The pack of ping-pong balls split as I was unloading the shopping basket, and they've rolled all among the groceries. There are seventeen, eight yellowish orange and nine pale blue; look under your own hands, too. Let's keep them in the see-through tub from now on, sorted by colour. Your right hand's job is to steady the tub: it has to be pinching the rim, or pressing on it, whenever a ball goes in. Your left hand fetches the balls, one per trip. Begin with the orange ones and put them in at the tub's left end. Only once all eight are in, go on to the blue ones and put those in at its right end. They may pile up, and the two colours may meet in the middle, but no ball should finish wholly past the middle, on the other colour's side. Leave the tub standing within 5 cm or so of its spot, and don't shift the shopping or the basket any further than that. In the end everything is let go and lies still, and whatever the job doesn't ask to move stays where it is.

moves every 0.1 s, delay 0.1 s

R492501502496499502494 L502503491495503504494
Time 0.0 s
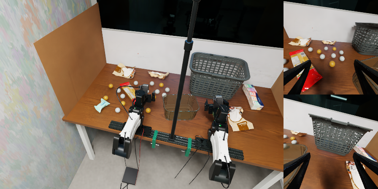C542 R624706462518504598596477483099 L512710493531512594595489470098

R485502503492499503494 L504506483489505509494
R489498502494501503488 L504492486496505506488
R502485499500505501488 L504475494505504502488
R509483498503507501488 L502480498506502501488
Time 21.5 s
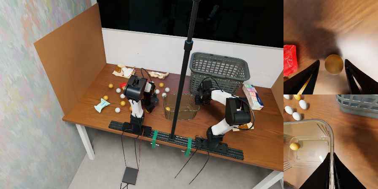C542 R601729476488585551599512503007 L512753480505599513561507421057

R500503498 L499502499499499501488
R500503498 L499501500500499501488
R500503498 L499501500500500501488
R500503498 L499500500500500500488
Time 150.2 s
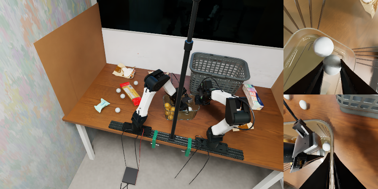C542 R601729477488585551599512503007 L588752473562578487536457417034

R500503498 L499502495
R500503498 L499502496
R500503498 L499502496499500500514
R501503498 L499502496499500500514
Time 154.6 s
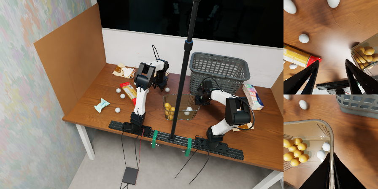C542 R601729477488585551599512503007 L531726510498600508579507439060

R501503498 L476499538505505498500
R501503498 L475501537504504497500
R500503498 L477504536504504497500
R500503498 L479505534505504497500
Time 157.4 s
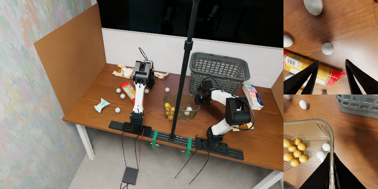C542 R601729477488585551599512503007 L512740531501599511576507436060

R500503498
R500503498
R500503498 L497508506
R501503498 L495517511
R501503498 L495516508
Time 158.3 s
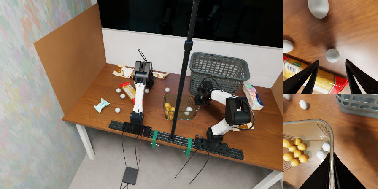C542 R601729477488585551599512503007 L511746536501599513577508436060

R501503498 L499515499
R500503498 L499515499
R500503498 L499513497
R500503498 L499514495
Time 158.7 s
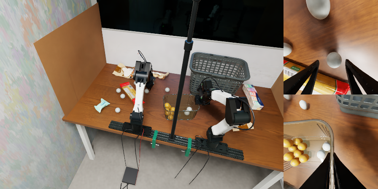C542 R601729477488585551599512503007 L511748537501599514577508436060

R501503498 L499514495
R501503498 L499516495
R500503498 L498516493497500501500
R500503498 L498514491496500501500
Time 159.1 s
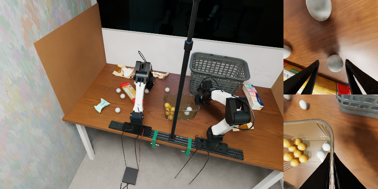C542 R601729477488585551599512503007 L511750539501599515577509436060

R500503498 L498512490496500501500
R501503498 L498511490496500501500
R501503498 L498511490496500501500
R500503498 L498512490496500501494
R500503498 L498511491496500501494
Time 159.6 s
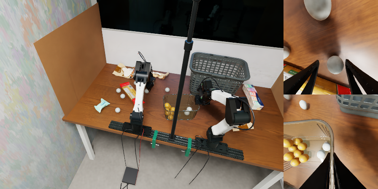C542 R601729477488585551599512503007 L511751538501599514577508436059

R500503498 L499507494498500500488
R500503498 L499502498499500500488
R501503498 L499500499500500500488
R501503498 L500499500500500500488
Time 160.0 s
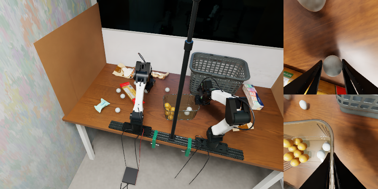C542 R601729477488585551599512503007 L510754537501599512577507436043

R500503498 L500499499500500500488
R500503498 L500499500500500500488
R500503498 L500499500500500500488
R501503498 L500499500500500500494
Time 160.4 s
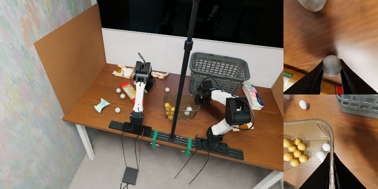C542 R601729477488585551599512503007 L510754537501599512577507436034

R501503498 L500499500500500500494
R500503498 L500499500500500500494
R500503498 L500499500500500500504
R500503498
R501503498
R501503498 L506483495
R500503498 L512467490
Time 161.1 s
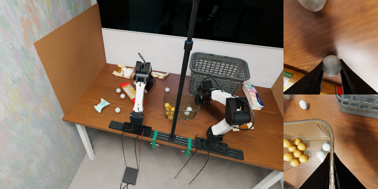C542 R601729477488585551599512503007 L510754536501599511577507436034

R500503498 L524449484503500499500
R500503498 L536432487509501497500
R501503498 L545429483512502493500
R501503498 L546437478513502490500
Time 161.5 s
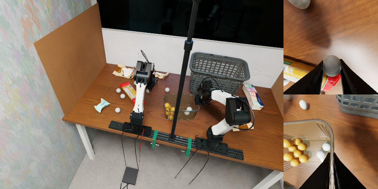C542 R601729477488585551599512503007 L516743528501600507575505434034

R500503498 L542455473510502488500
R500503498 L538469470507502489500
R500503498 L527480479505501491500
R501503498 L527480479505501491500
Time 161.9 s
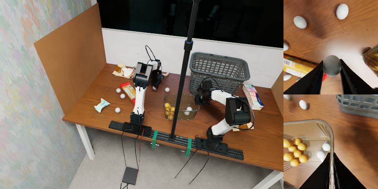C542 R601729477488585551599512503007 L528730520511598517572504430034

R501503498 L530479477506502490500
R500503498 L525480482505501492500
R500503498 L527479480506501491500
R500503498 L529480478506501491500
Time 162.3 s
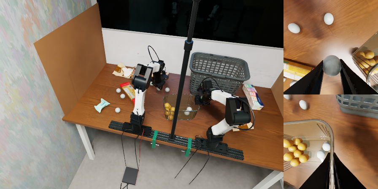C542 R601729477488585551599512503007 L535726514518596520569502428034

R501503498 L534480471506503490500
R501503498 L536478470507503488500
R500503498 L535480470506503488500
R500503498 L534482469505502489500
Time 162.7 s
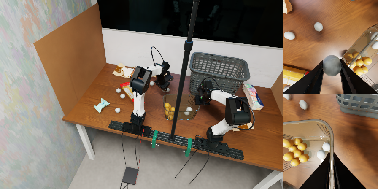C542 R601729477488585551599512503007 L545722506527593525565501424034

R500503498 L534484470505502489500
R501503498 L534485469505502489500
R501503498 L533488470505502489500
R500503498 L532491471505501490500
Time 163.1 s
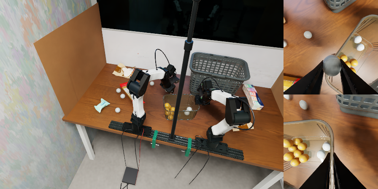C542 R601729477488585551599512503007 L555719497537589528561499421034

R500503498 L530497473505501490500
R500503498 L529503474505500491500
R500503498 L526512479505500491500
R501503498 L523518483504500492500
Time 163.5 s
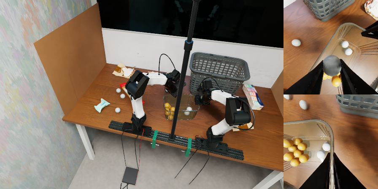C542 R601729477488585551599512503007 L569720487550581530554497416034

R501503498 L518526488503499494500
R500503498 L515533491502499495500
R500503498 L512540494
R500503498 L510541495500498500500
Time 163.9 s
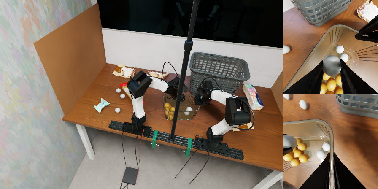C542 R601729477488585551599512503007 L576728484558574532552496415034

R501503498 L507526497
R501503498 L506522498
R500503498 L508519500
R500503498 L507518499
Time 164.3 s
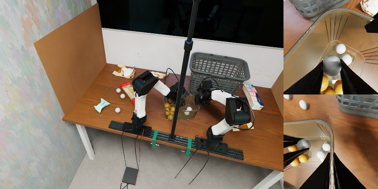C542 R601729477488585551599512503007 L579737483558574532552496415034

R500503498 L504518498
R501503498 L505513499
R501503498 L506512499
R500503498 L504510499
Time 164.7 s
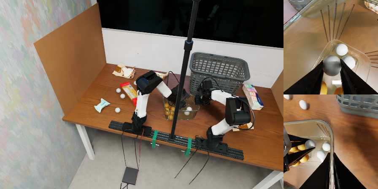C542 R601729477488585551599512503007 L581743484558575532552496415034

R500503498 L504508499
R500503498 L504508500
R501503498 L505508500
R501503498 L505508500
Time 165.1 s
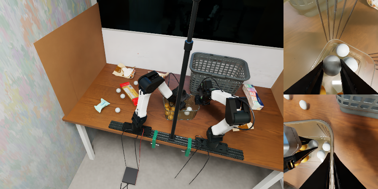C542 R601729477488585551599512503007 L582746484558575532552496415034

R500503498 L504505499
R500503498 L504501499
R500503498 L503499499
R500503498 L503499499
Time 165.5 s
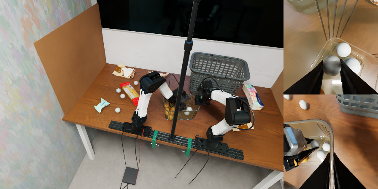C542 R601729477488585551599512503007 L582748484558575532552496415034

R501503498 L503499499501499499514
R501503498 L503500499501499499513
R500503498 L502501499501499500508
R500503498
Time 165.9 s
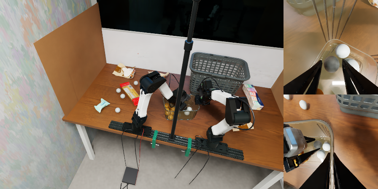C542 R601729477488585551599512503007 L583747484558574533552497415046

R500503498
R501503498
R501503498
R500503498
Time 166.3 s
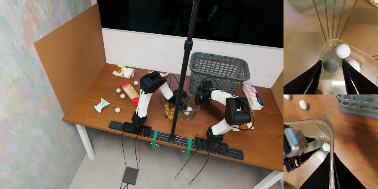C542 R601729477488585551599512503007 L583748484558574534553497415046

R500503498
R500503498
R500503498
R501503498
R501503498
R500503498
R500503498
R500503498 L492485497
R501503498 L484469495
R501503498 L476447498
R500503498 L476427505503500494500
R500503498 L472425511502499496514
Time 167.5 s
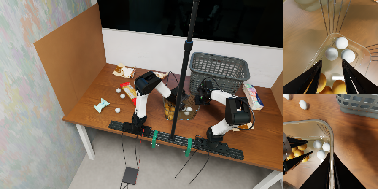C542 R601729477488585551599512503007 L576741481553578532554498416046

R500503498 L473426515501499498514
R501503498 L482434525501499500507
R501503498 L487444533501499501500
R500503498 L494462526
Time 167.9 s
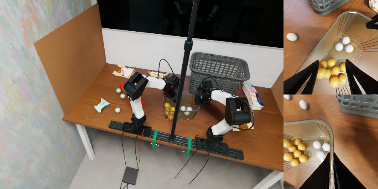C542 R601729477488585551599512503007 L564724485547583531559498419060

R500503498 L498479529501501501500
R500503498 L498493532498500505500
R501503498 L497498540497498507500
R501503498 L498498542498498506500
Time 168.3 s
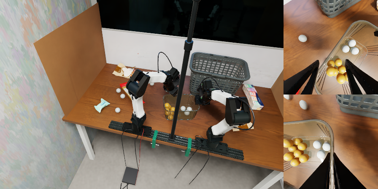C542 R601729477488585551599512503007 L562720495541586530562499421060

R500503498 L499499543499498506500
R500503498 L498501543499498507500
R500503498 L497503543499498507500
R501503498 L496504544499497507500
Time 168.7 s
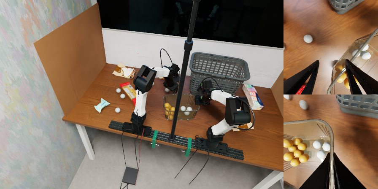C542 R601729477488585551599512503007 L561724507531591526565500424060

R501503498 L495506544499497508500
R500503498 L494507544499497508500
R500503498 L493510542499497508500
R500503498 L492511539500497507500
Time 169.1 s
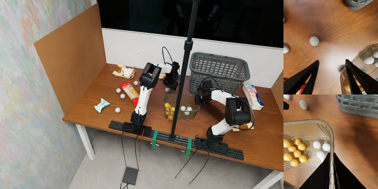C542 R601729477488585551599512503007 L561729518522595523567502426060

R501503498 L494505529501498505500
R501503498 L494505524501499504500
R500503498 L494504522502499502500
R500503498 L494504520
